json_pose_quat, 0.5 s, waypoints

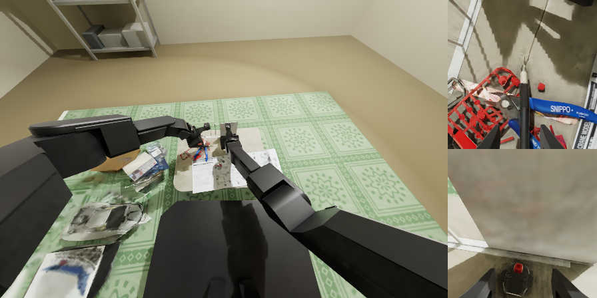R 653 6 31, 79 16 -60, 21 -98 1, 42. L 594 149 67, 15 -36 -92, -93 -37 -1, 29. Base. Camera 218 26 645, 50 0 -86, -1 -100 0
{"right": {"position": [0.653, 0.006, 0.031], "rotation": [0.042, -0.889, -0.095, -0.447], "gripper": 0.042}, "left": {"position": [0.594, 0.149, 0.067], "rotation": [0.107, 0.812, -0.550, 0.168], "gripper": 0.029}, "base": [0.000, 0.000, 0.000]}

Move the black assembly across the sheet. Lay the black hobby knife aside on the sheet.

{"right": {"position": [0.657, 0.013, 0.018], "rotation": [0.050, -0.889, -0.090, -0.446], "gripper": 0.043}, "left": {"position": [0.601, 0.150, 0.057], "rotation": [0.102, 0.811, -0.549, 0.172]}}
